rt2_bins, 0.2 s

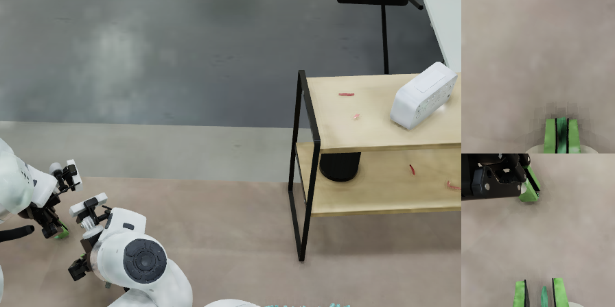R 506 306 55, 52 46 -72, 67 -74 1, 22. L 595 399 17, 14 -27 -95, -88 -48 0, 10. Camera -196 -6 1075, 70 3 -71, 4 -100 0

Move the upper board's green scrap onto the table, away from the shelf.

0 127 127 132 128 128 128 192 128 128 126 128 128 128 255
